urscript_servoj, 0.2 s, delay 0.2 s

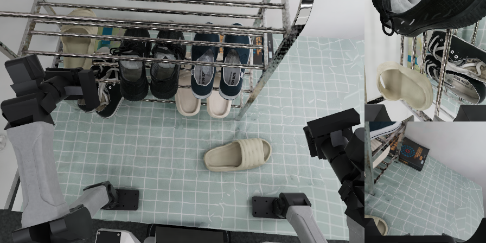R joints 3 44 67 -59 4 -27, 204 -323 282, 81 -2 -59, 26 -88 40, 49. L joints 18 73 82 -56 19 99, 337 398 290, 70 -11 -70, -71 -8 -70, 30. Camera 23 48 915, 30 1 -96, 5 -100 0
servoj([0.0503, 0.7626, 1.1707, -1.0367, 0.0657, -0.4733]) # right
rq_move(87) # right
servoj([0.3110, 1.2821, 1.4306, -0.9846, 0.3275, 1.7288]) # left
rq_move(151) # left

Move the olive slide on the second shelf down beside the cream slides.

rq_move(86) # right
servoj([0.3226, 1.2992, 1.4203, -0.9877, 0.3485, 1.7220]) # left
rq_move(153) # left
